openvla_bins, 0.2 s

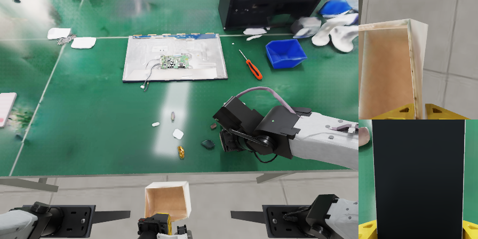R 179 56 547, 9 9 99, 97 -24 -6, 48. L -34 283 487, 39 -7 92, 17 99 0, 4. Camera 563, -1 -46 -89

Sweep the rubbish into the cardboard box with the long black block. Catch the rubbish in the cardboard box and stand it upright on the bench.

112 132 127 128 128 127 10 128 136 152 129 128 129 0
